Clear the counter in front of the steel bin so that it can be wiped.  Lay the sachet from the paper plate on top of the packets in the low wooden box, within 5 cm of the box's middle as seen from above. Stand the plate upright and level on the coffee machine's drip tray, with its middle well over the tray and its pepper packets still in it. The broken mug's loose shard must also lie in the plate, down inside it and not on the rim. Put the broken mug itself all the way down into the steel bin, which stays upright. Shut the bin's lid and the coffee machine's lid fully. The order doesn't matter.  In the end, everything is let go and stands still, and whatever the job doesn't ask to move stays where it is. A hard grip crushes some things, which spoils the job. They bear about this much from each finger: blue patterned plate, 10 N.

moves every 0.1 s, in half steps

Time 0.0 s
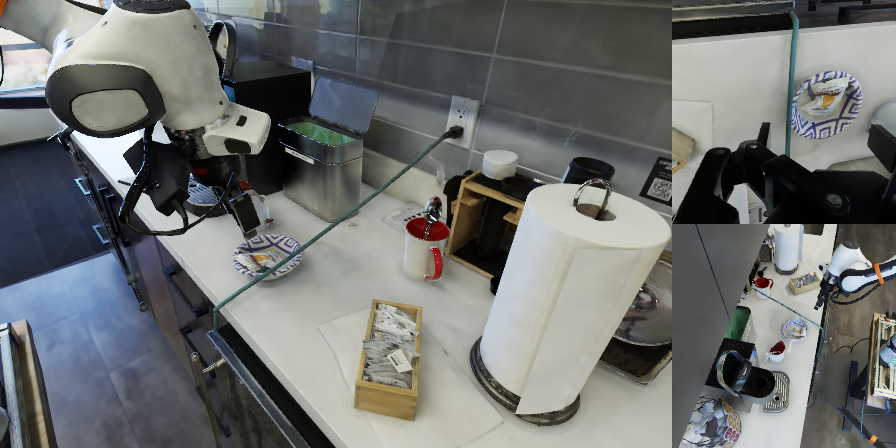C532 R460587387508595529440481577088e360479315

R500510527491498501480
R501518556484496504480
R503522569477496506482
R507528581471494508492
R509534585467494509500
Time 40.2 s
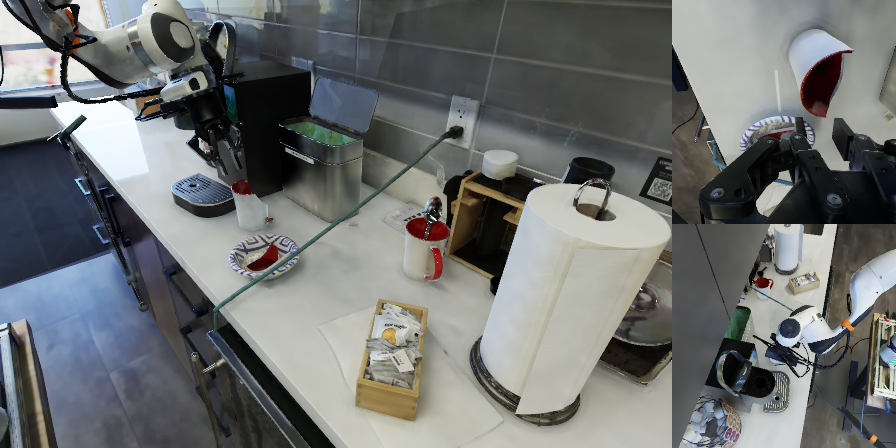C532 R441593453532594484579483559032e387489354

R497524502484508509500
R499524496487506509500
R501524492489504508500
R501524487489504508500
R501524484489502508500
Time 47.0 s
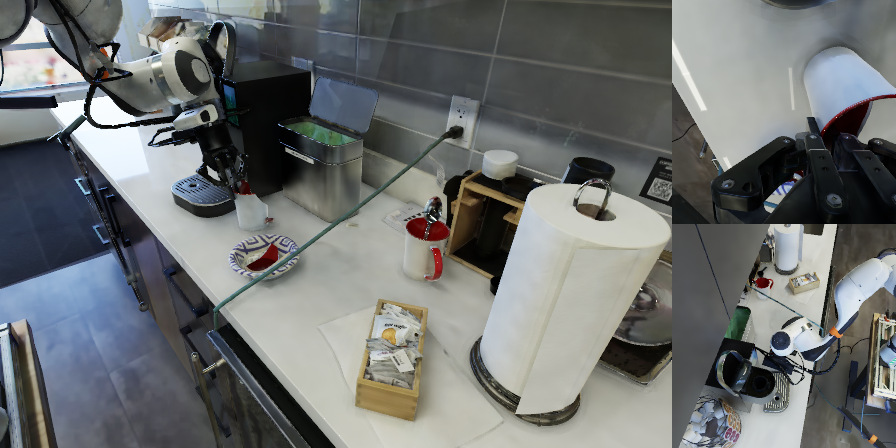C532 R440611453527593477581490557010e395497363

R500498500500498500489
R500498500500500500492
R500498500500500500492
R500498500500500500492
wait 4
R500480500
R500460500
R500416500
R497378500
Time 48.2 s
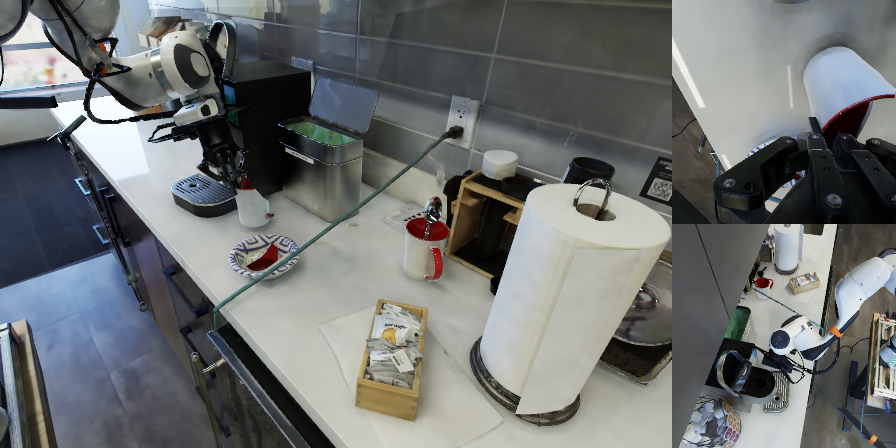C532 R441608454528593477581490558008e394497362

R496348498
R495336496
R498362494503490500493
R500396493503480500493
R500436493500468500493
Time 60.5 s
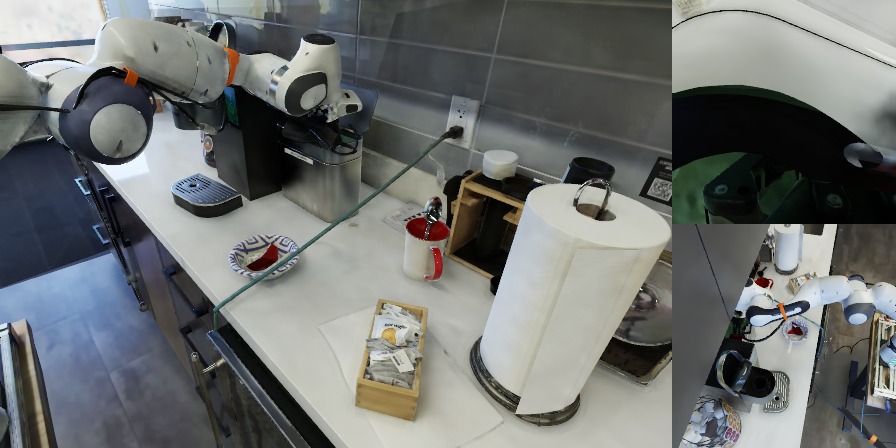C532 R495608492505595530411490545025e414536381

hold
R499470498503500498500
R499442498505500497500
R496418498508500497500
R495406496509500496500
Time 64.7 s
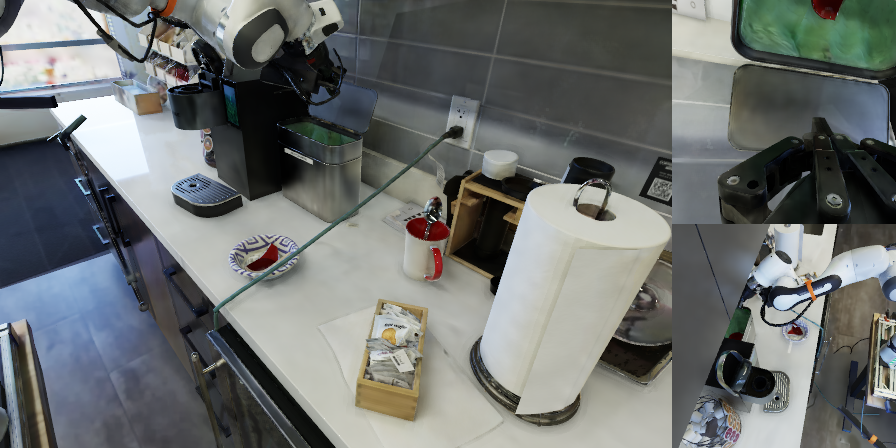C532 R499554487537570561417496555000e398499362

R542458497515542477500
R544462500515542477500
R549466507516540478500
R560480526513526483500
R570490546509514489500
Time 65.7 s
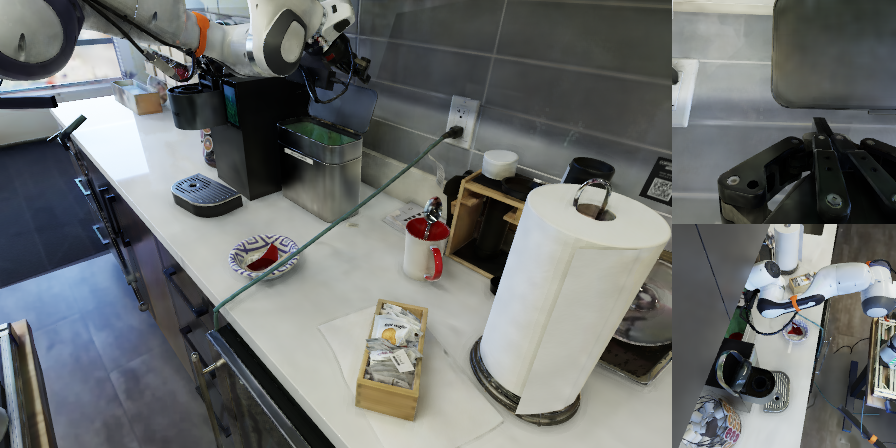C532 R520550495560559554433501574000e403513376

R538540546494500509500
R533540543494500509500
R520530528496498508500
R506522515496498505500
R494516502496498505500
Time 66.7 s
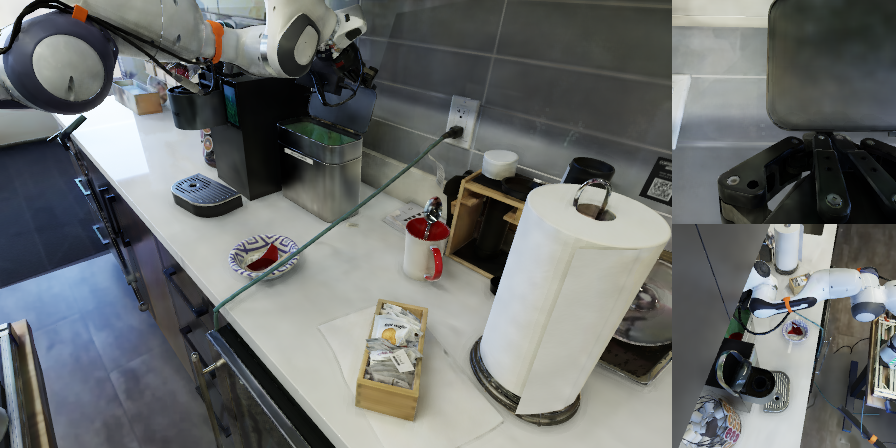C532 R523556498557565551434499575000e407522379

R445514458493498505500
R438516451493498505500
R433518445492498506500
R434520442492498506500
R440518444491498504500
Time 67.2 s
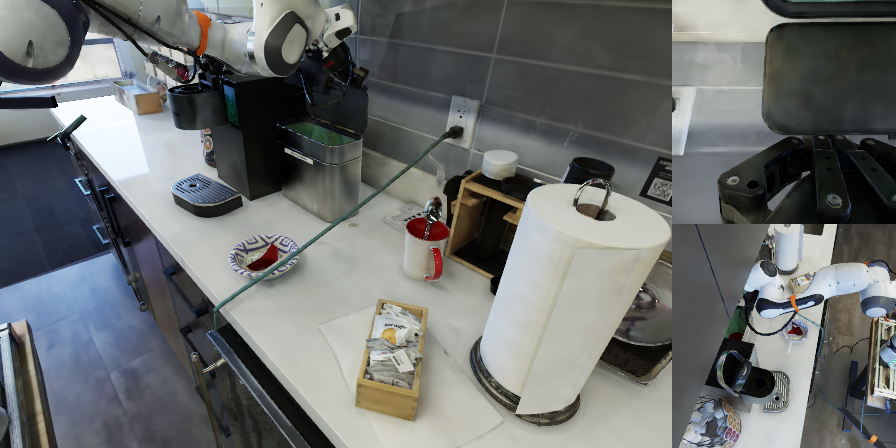C532 R516556493555566551434498575000e402513375

R446518448491498504500
R452518453492498503500
R456518460493498500500
R460516462494498499500
R463516465494498499500
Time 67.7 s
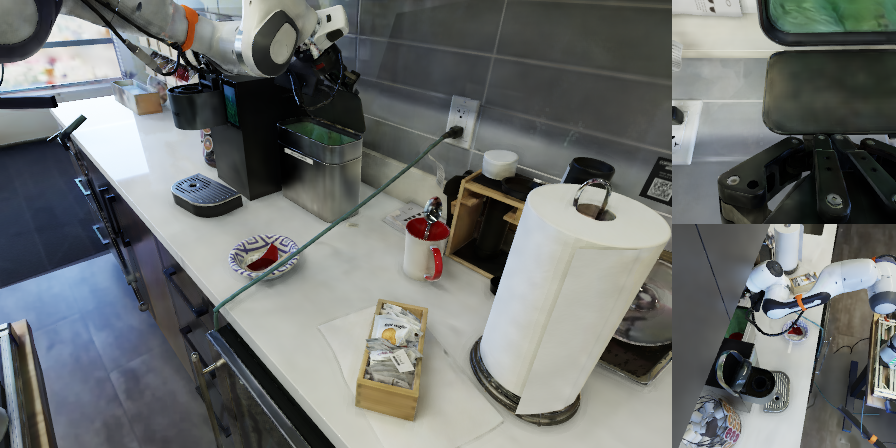C532 R511558488553568550434498575000e399506372

R466516466494498499500
R467514467494498499500
R473510473493498497500
R476508477493498497500
R482506481
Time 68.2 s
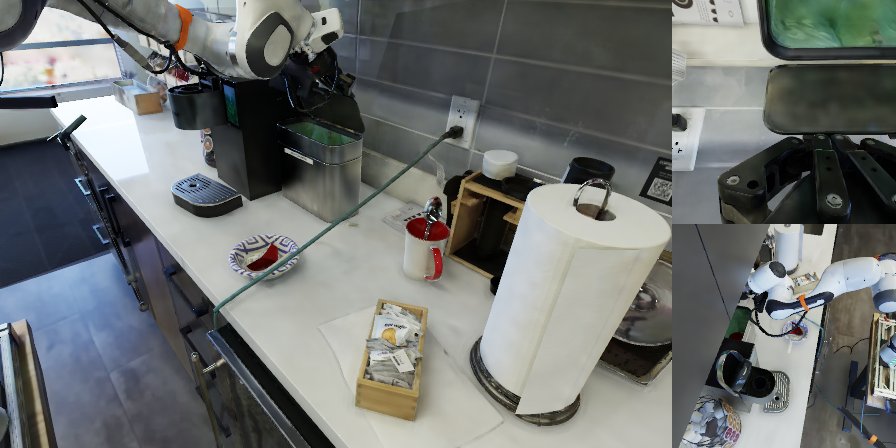C532 R509559486553569549433498574000e397504370

R483504483
R484504484
R484502484
R486502488
R490500490
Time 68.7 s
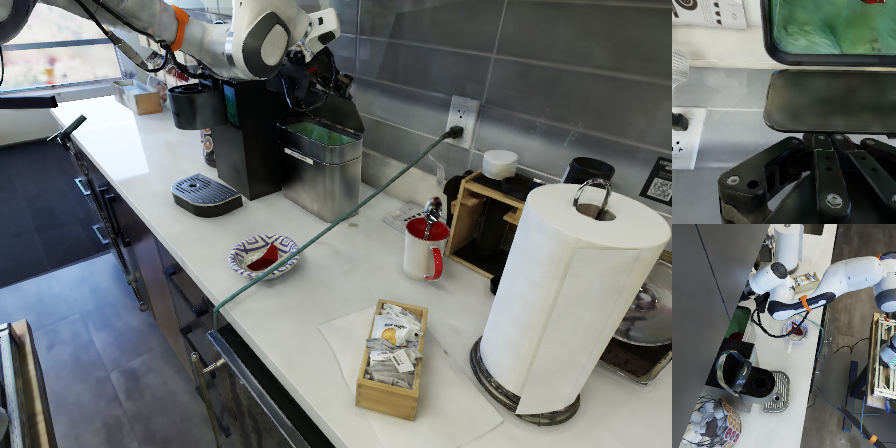C532 R507559485553570548432501574000e396502369

R495500493
hold
hold
hold
R502500503
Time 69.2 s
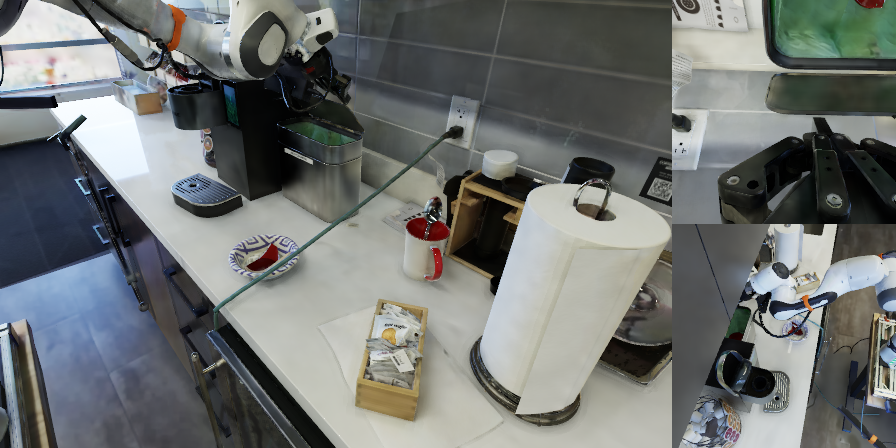C532 R507559484553570548433500574000e395501368

R502500503
R502500503
R502500503
R502500503
R502500503
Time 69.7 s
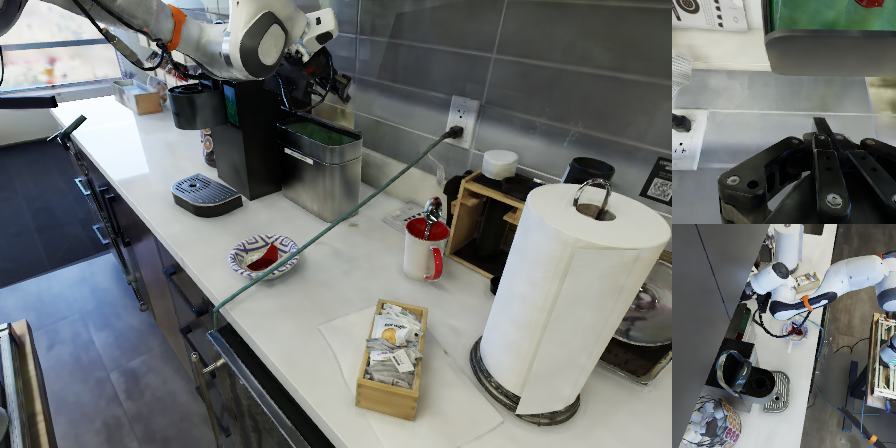C532 R507559484553570548433500574000e395501368

R502500503
R502500503
R502500503
R502500503
R502500503
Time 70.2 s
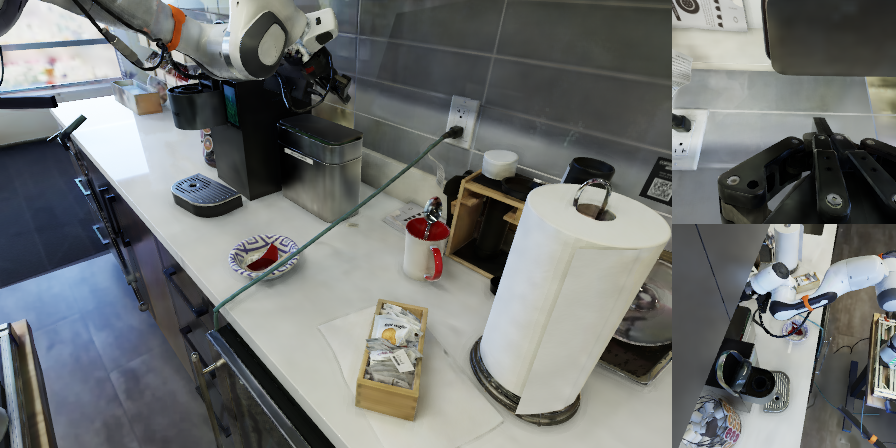C532 R507559484553570548433500574000e395501368

R502500503
R502500503
R501500502501500502500e501502502
R494498502505502507500e499498498
R484496502507502513500e495494493
R468492501511502522500e492486489
R448486503513500532500e488478479
R425478505516496540500e482470471
R401470507519490548500e476462463
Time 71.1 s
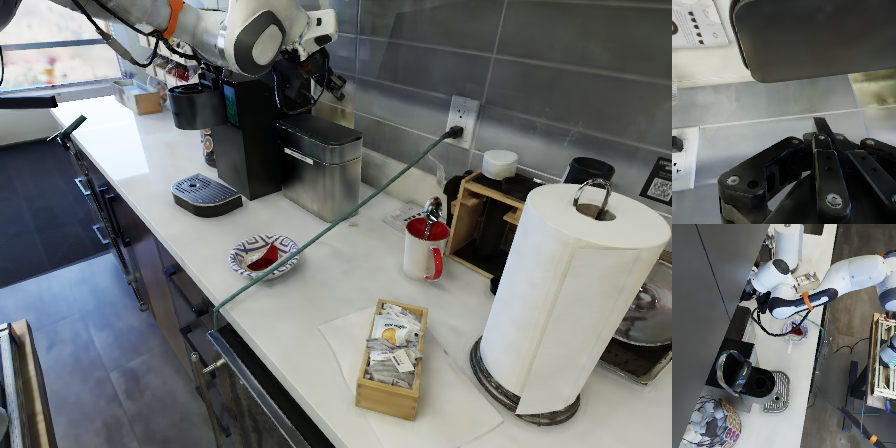C532 R502558486545572553436484575000e394500367

R383460508523486553500e473456455
R365454511527480555500e469454451
R348444515530476555500e468452444
R336436519533474553500e465452441
R330424521536472550500e462452441
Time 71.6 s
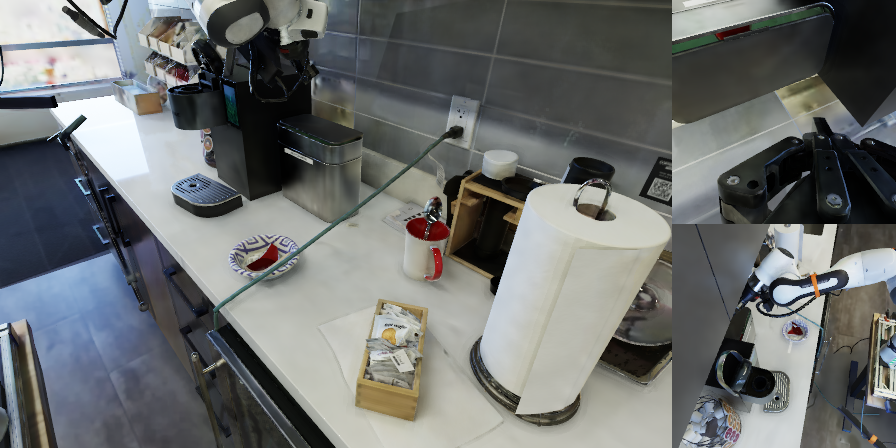C532 R479548493515570570441450563000e390495362

R330414521538470546500e462454441
R335406517540470542500e464458442
R346402512540470538500e466462446
R361406506538472532500e468466449
R380414500533476526500e470470455
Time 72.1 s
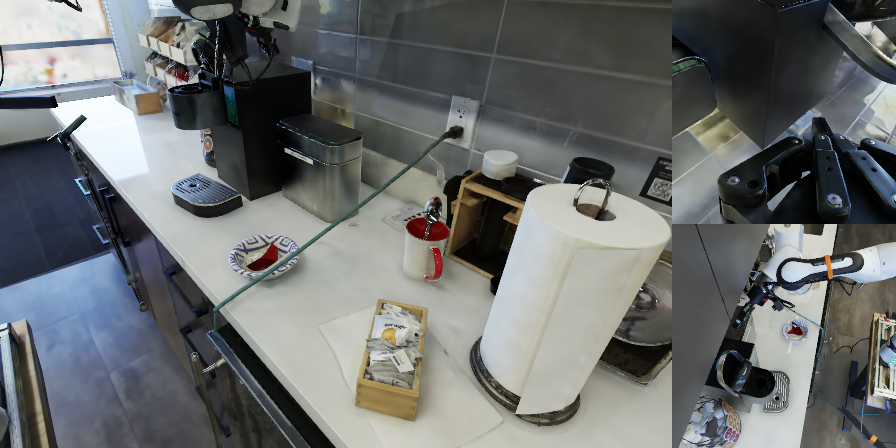C532 R453531500487551585449423539000e385489356

R403428496527482520500e475476461
R430450491519486513500e481480467
R453470487513490508500e486486473
R471486484509492506500
R480494482507494503500
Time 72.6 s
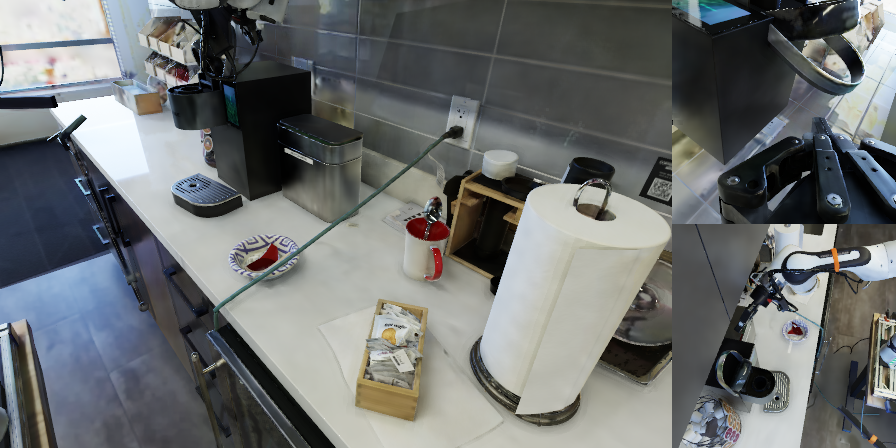C532 R445524501480543588453417530000e383488353

R483494483507494503500
R481494484506494501500
R481492484504494502500
R484494484
R489494488
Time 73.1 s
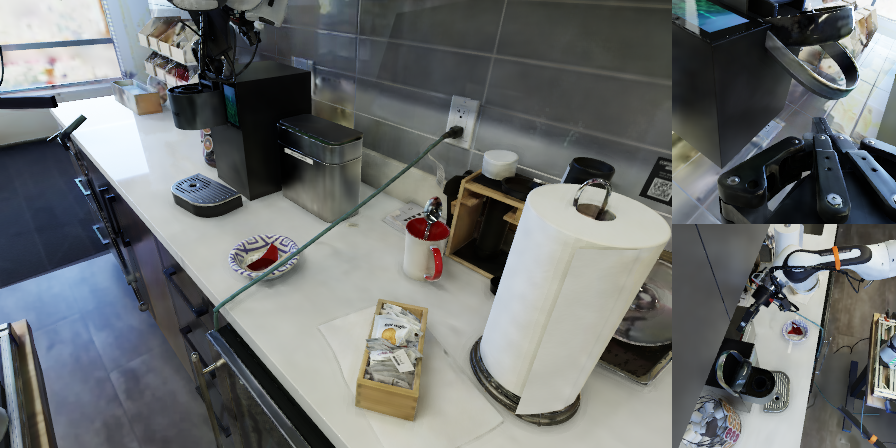C532 R443523500478541588453416527000e383487352

R493496493
R496500498
hold
R502502503
R504502502
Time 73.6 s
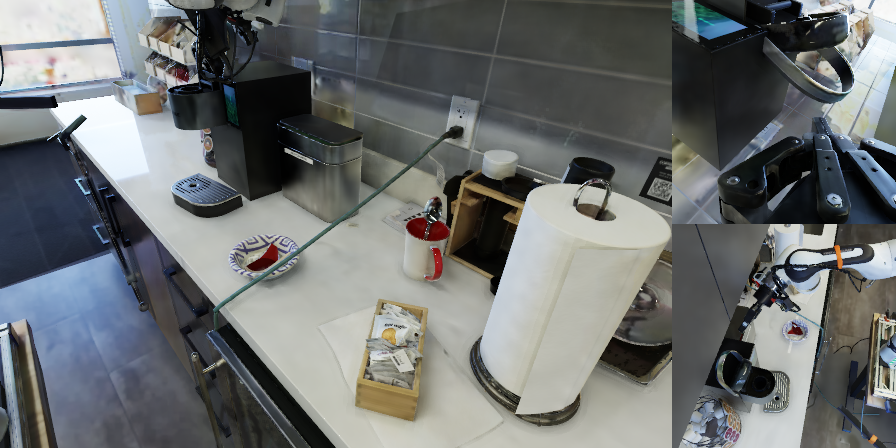C532 R442523499477541588453416527000e382487351

R505500504
R505500504
R505500504
R502500503
R502500503
R502500503
R502500503
R502500503
R502500503
R502500503
R502500503
R502500503
R502500503
R512510531500502500500
R522520555
R532530578500504500500
R527528572
R521530581
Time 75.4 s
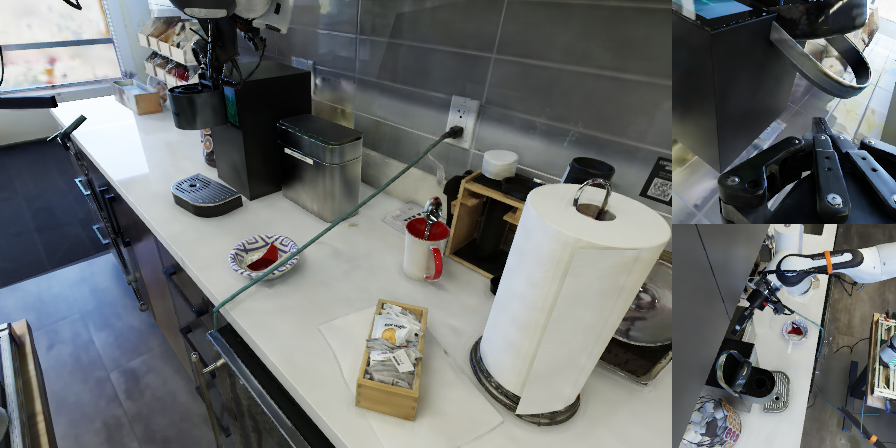C532 R445528506477541588452416527000e386491357

R515528590500506500500
R512520582500508500500
R495520585500506500500
R477520585
R462514577
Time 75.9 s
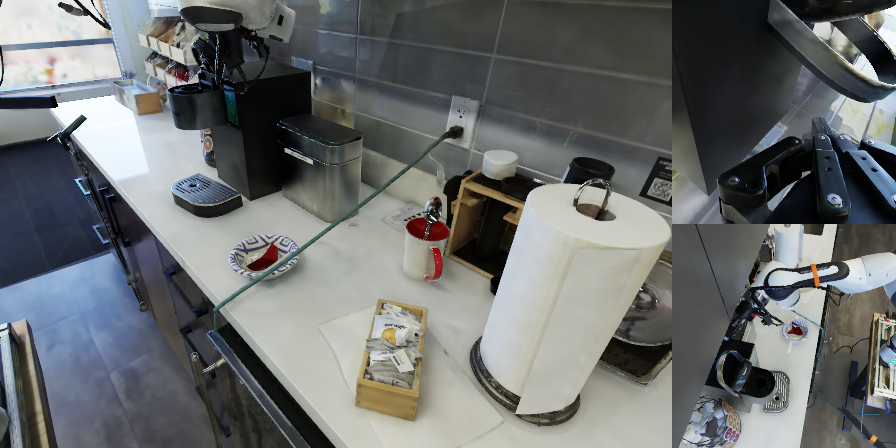C532 R444532520478540589453415526000e389497367

R452510571
R454498538
R458488510
R460478482
R459474463
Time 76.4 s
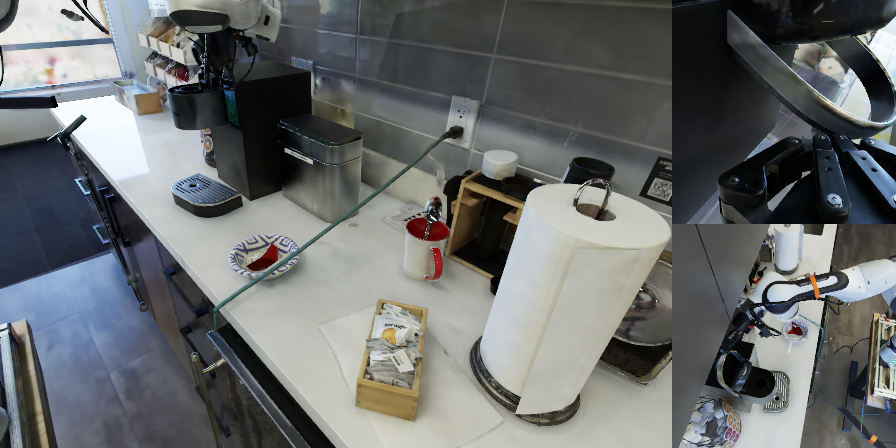C532 R436532527478539589453415525000e387499370

R448476444497506500500
R431480431496504501500
R417490422
R407500414
R403514410
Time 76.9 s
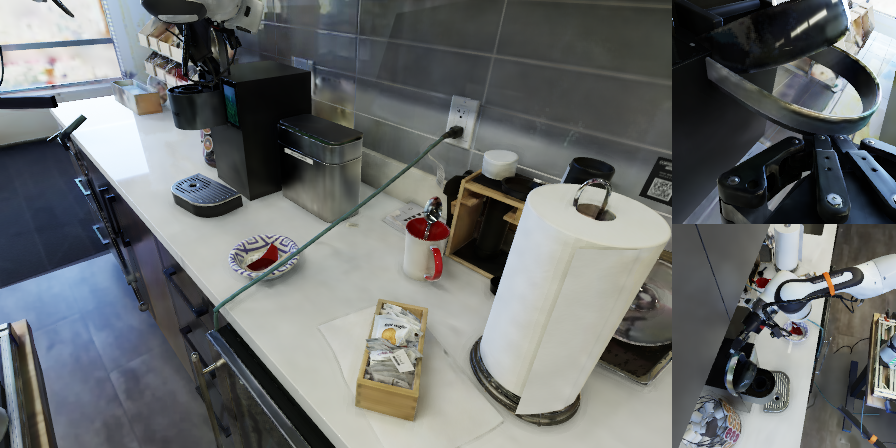C532 R427528519479539590454415526000e382492362

R404528407
R408544409
R411554411
R419564418495502496500
R428570424495502496500
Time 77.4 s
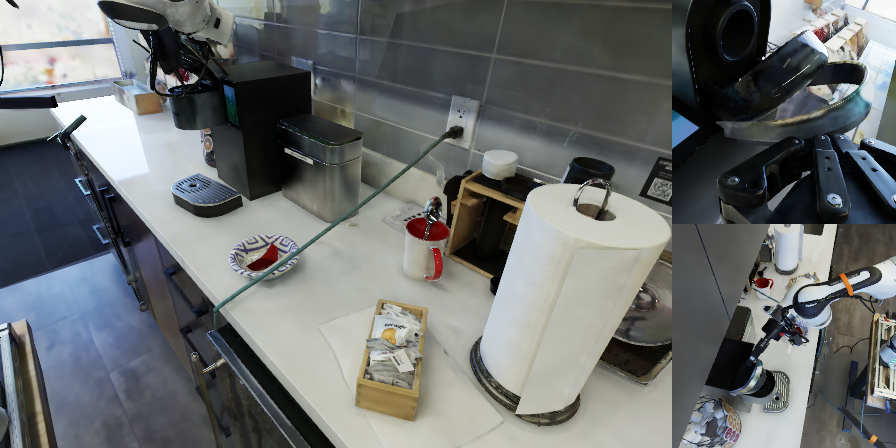C532 R414533509479539590455415526000e375485352

R441570434495502496500
R451568442
R461560449
R467552454
R474540460
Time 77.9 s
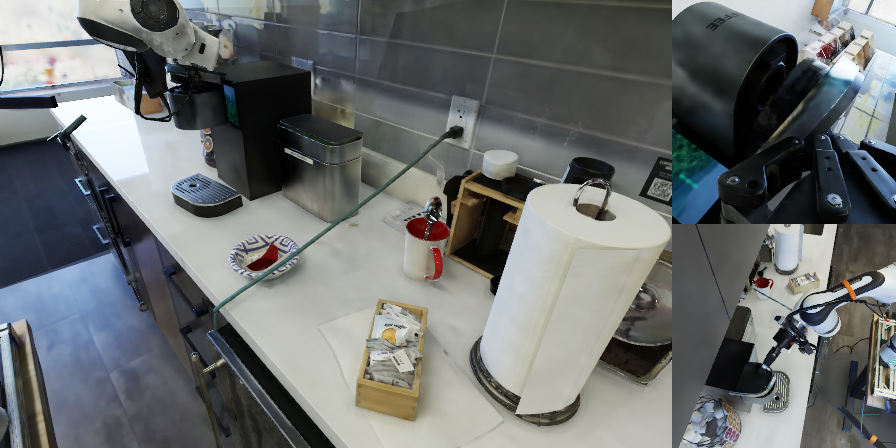C532 R407544503478540589455415527000e372484348

R479534464
R481530467
R485528469
R487522472
R487522472
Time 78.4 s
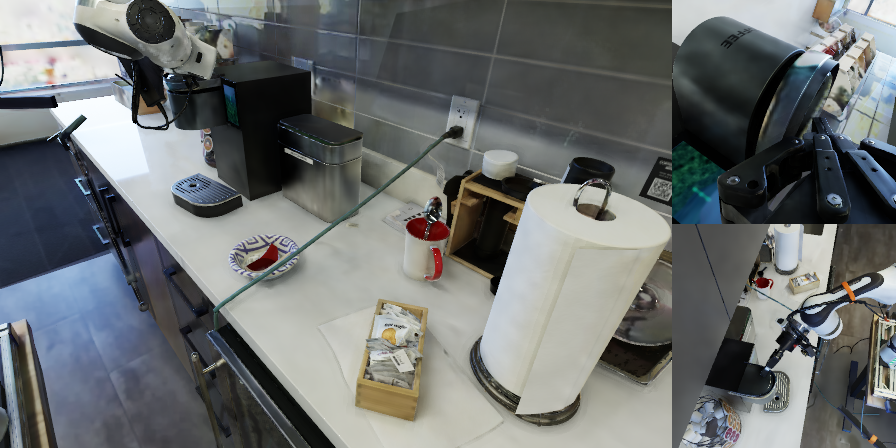C532 R406547502478539589455415526000e372483348

R487528472
R485534472
R485538472495502496500
R485538472495502496500
R485538472494502495500
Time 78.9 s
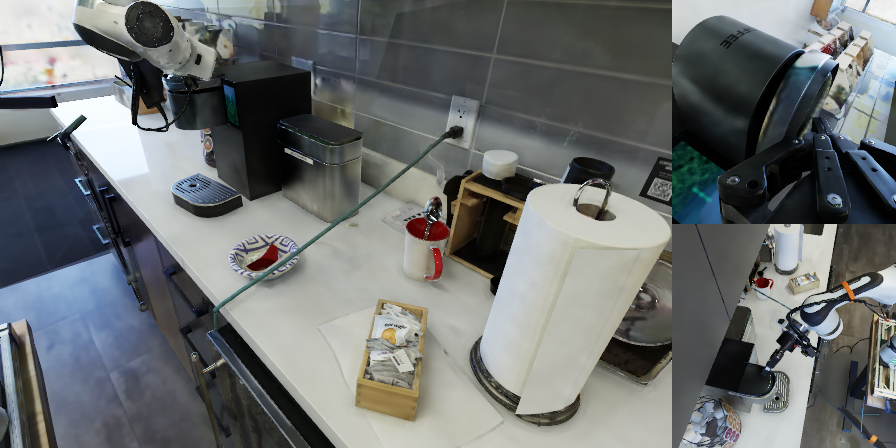C532 R405547502479538590455414525000e372483348

R485538472492500496500
R485540472492500496500
R485540472492500496500
R485540472492500496500
R485540472492500496500
R485540472492500496500
R487510468492502496500
R489482464492502499500
R494460447492502499525
R503436432493502497525
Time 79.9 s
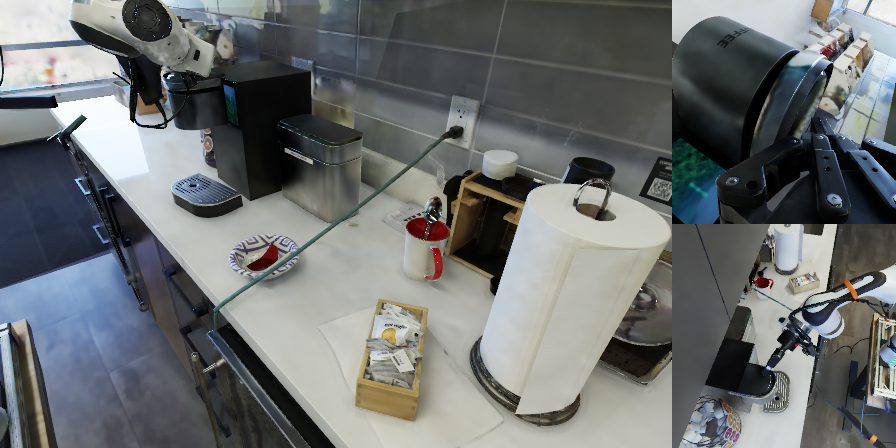C532 R405544500479539590454415526007e371483345

R510430411495502496523
R516432395494502499514
R508458411496500501505
R499482430
R491502453494498502500
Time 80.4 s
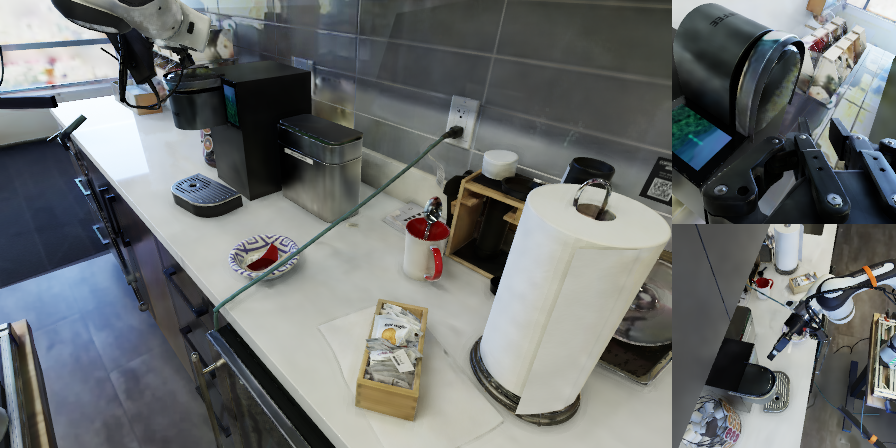C532 R409533490481538590453415526026e367480335

R487514468493498500500
R489514474493498500500
R490512475
R492506479
R494500482
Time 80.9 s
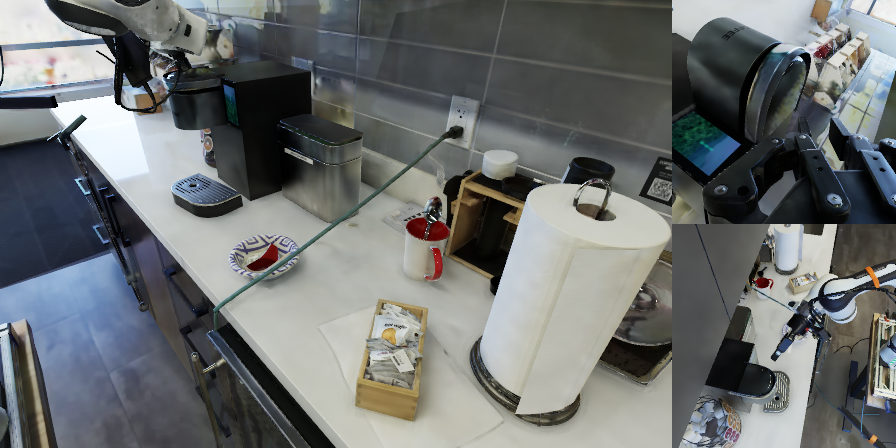C532 R408535488480541589453416528026e366480333

R497496490
R499496496
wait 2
R502502503
R503502505
R503502505
R501502504
R501502504
R501502504
R501502504
R501502504
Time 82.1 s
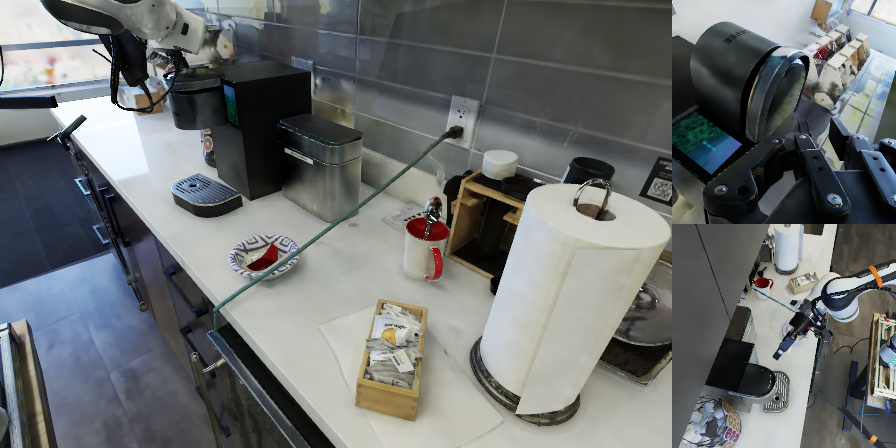C532 R407534486480541589453416528026e365479332

R501500504
R501498504
R501498504
R501496504
R501496504
R502498503e501500502
R501502502499498496500e502500503
R503510498499496491500e502500503
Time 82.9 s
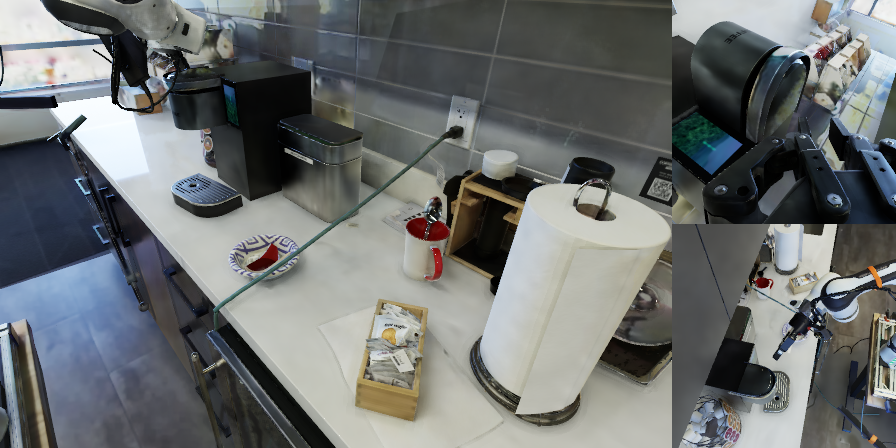C532 R407535486480542589453417528026e365479332

R504520495497494485500e502500503
R505530489494490477500e501500502
R508540484490486473500e501500502
R511548477488484467500e500500500
R513556471488482462500e499500498
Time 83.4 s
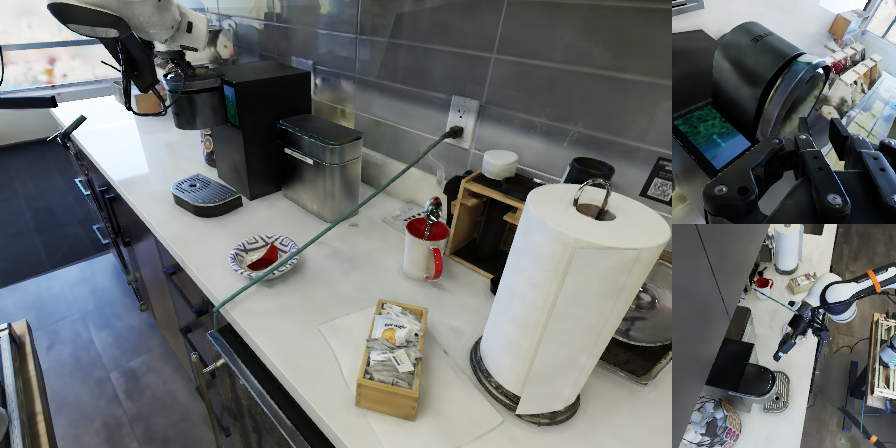C532 R409540485480549585439426528026e366480333

R512562465485478459500e498500497
R511568457482474454500e497500495
R512574452481470450500e497500495
R514576448480466448500e497500495
R516580444479462444500e497500495
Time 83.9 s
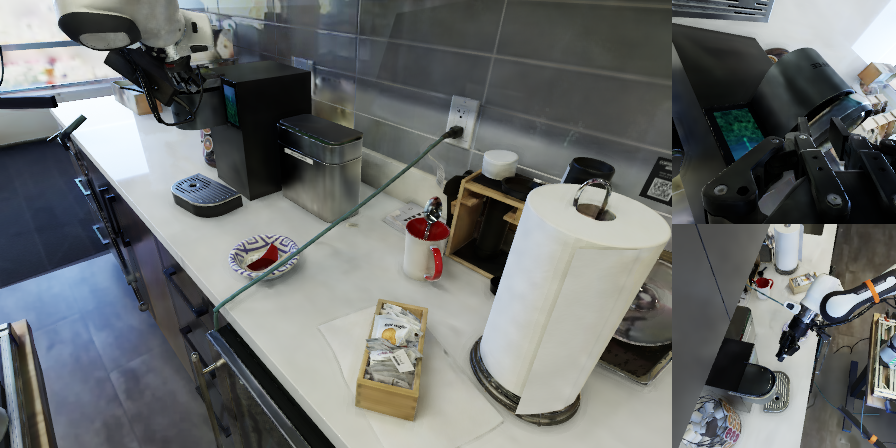C532 R411551480482563576418448523026e366480334

R518582440478458442500e497500495
R519584437475454441500e497500495
R521584433474450440500e497500495
R523582429473446438500e497500495
R525582425470442438500e497498492
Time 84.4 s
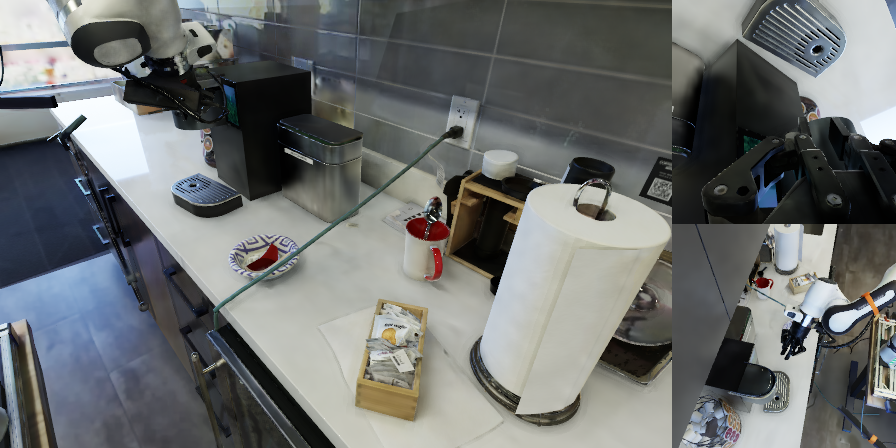C532 R417568468491582557401489499026e367480335

R528580423470438438500e495498493
R529578420469434439500e495498493
R532574421467432440500e495498493
R533570419465428441500e497498495
R532566421464426442500e497498495
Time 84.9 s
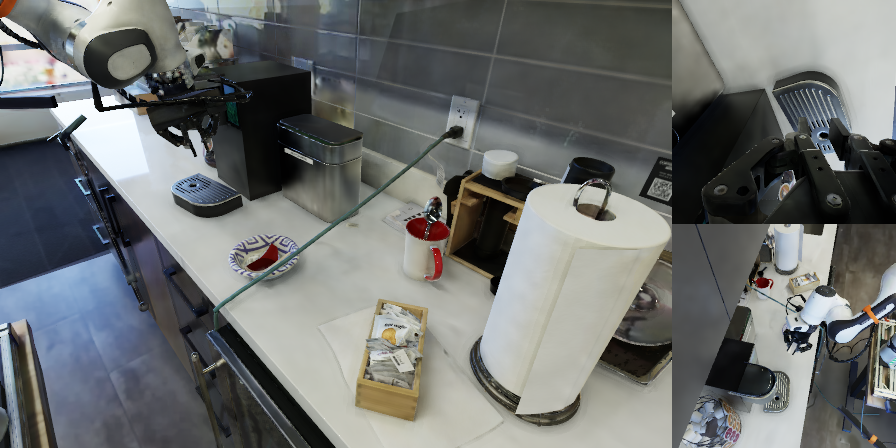C532 R424584454505593535413522456026e368480336

R532562421463422445500e497498495
R530560422461420449500e495498493
R530554425459418450500e497498495
R529550427459416453500e497498495
R528546429456414455500e497498495
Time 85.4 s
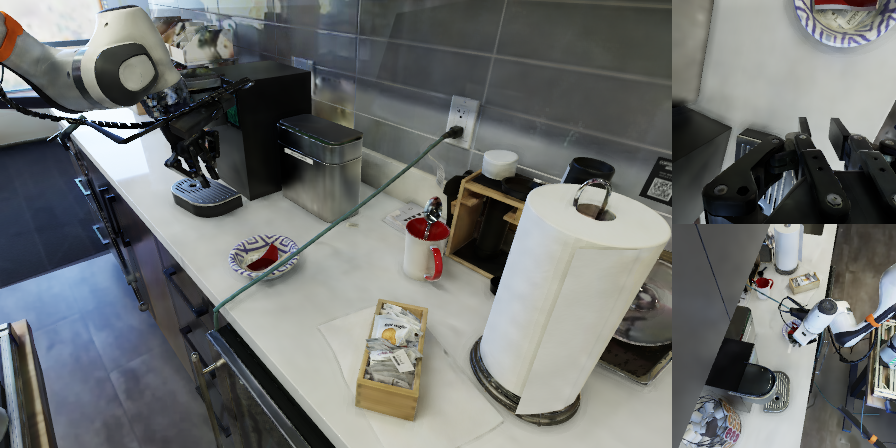C532 R432595440525596515456525414026e369480336

R525544433455414458500e495498493
R522540435455414461500e495498493
R520538439454414464500e495498493
R515534442454414467500e495498493
R513532446453414469500e495498493
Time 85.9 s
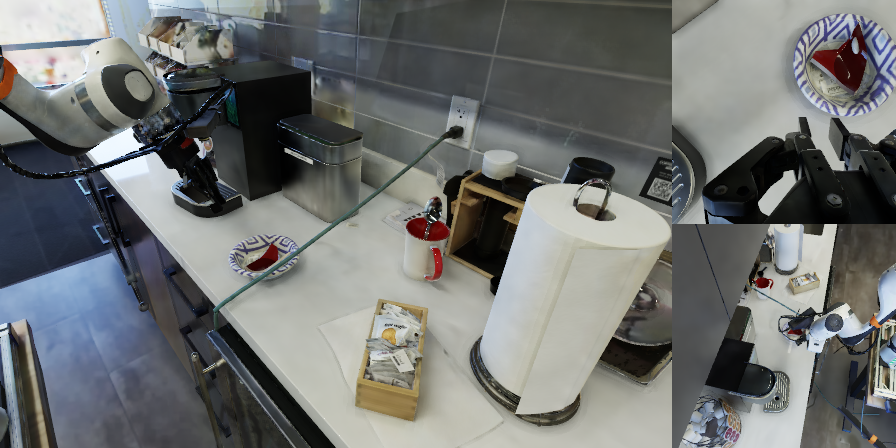C532 R439603428544590504511499401026e370480337

R509530451452416471500e495498493
R505530455453418472500e495498493
R501528460453420475500e495498493
R496528461453422479500e495498493
R494526465454424481500e494498495
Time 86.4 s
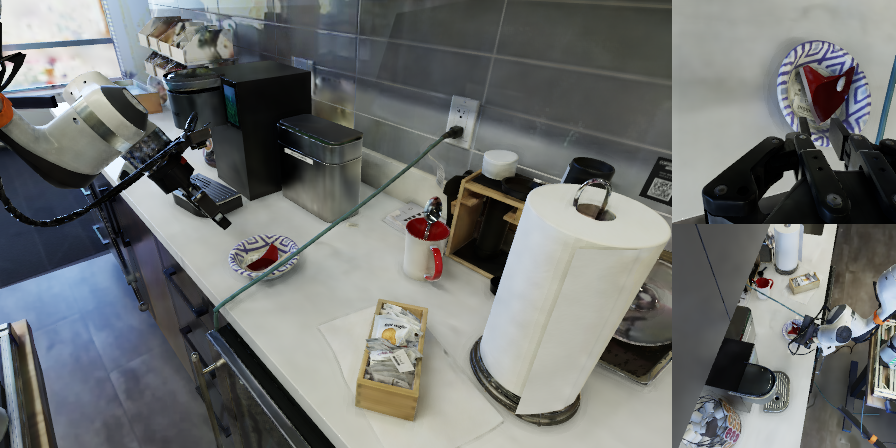C532 R443609421558581502550466420026e371481338

R493524466454426481500e493498493
R488524469456430483500e493498493
R485524472458432486500e494498492
R481524474461436486500e494498492
R480524475462440488500e494498492
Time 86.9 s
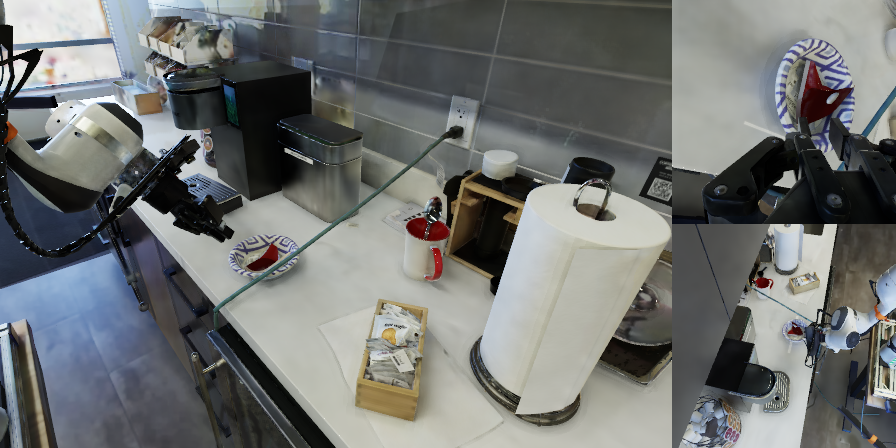C532 R444613415568573508570438465026e371481338

R478524476465444488500e494498492
R478522476467448492500e494498492
R478520476470452492500e494498492
R478518479471458494500e493498493
R476518480475462496500e493498493
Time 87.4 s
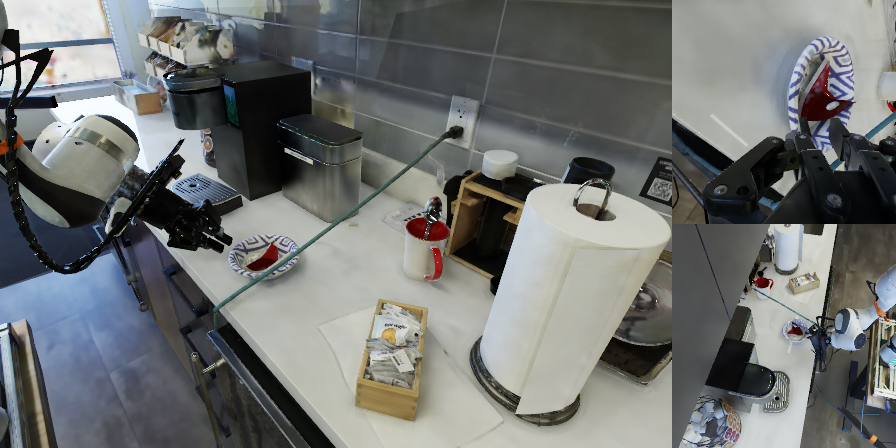C532 R444616412571569514570428499026e372481338

R474516484479468498500e493498493
R474514484482472498500e493498493
R473512487486478500500e493498493
R475510489490484503500e491498491
R477508489493490505500e491498491
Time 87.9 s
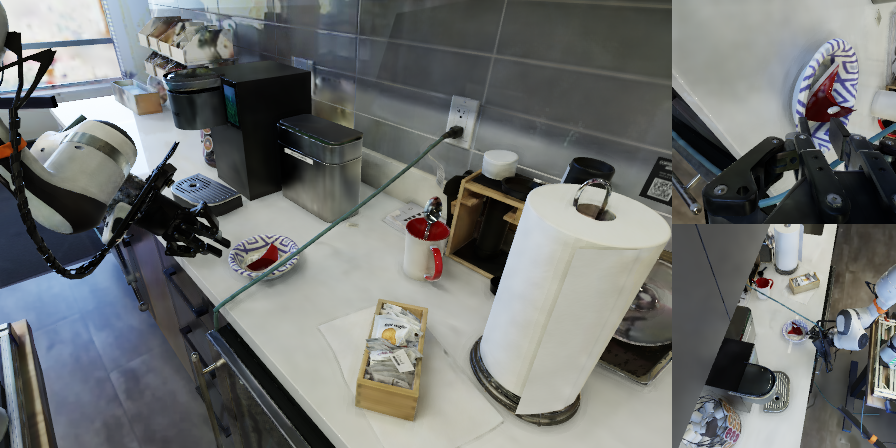C532 R443618411571568517566426514026e372481338

R479508491496492505500
R479506491496494505500
R479508491496496505500
R481506491498496504500
R487500495
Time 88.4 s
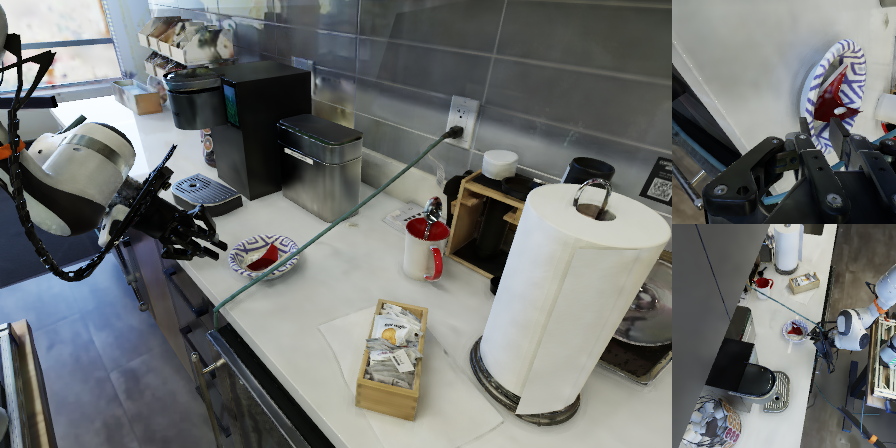C532 R441619410570569518567428518026e372481338

R492496496
R496492498
R499492498
R500494500
hold
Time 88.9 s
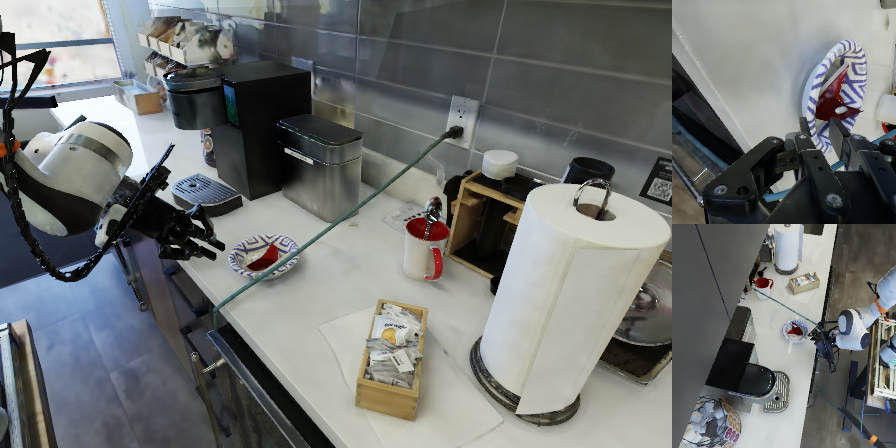C532 R440619410570569519567428518026e371481337

hold
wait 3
R505508511500508500500
R510514520500516500500
R517522527500520500500
R522530534498520501500
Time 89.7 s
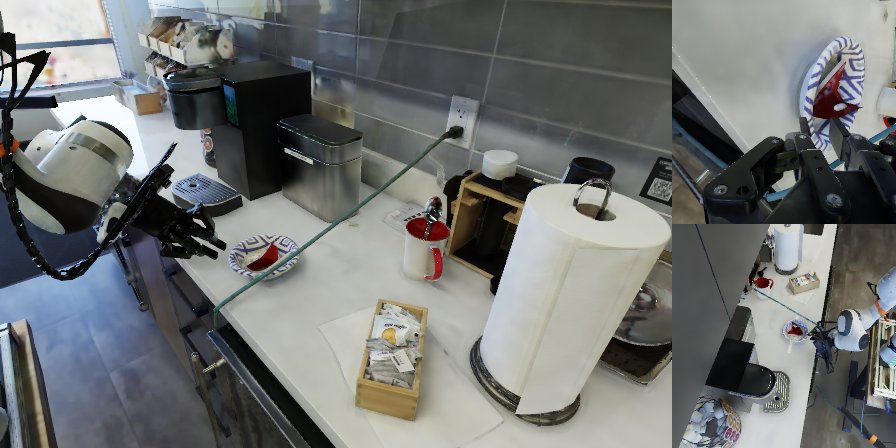C532 R441619411571569515568428513026e372481338

R528538532498514501500
R533544526498510501500
R534546520497506500500
R534544517
R533538516
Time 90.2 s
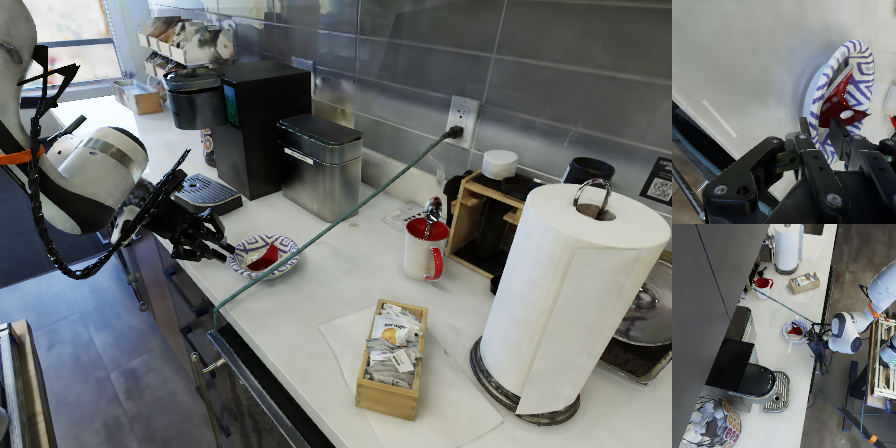C532 R444623413571570512569428512026e377483343

R528530515
R525526514
R525524514
R527526513
R528528512
